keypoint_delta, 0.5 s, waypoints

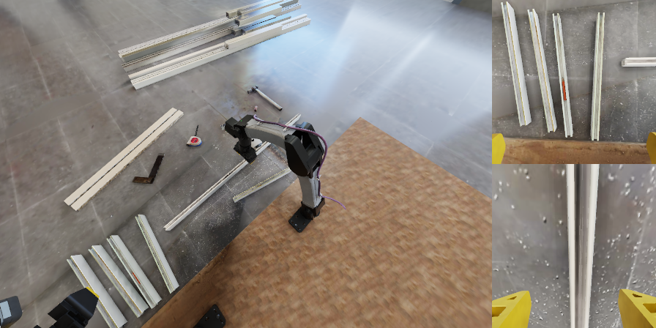R -4 659 367, 0 100 0, 70 0 -72, 58. L -384 403 -156, -33 88 35, 72 0 69, 93. Camera 729, 0 90 44, 100 0 0

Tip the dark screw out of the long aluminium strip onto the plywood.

R504547497498501501504499494
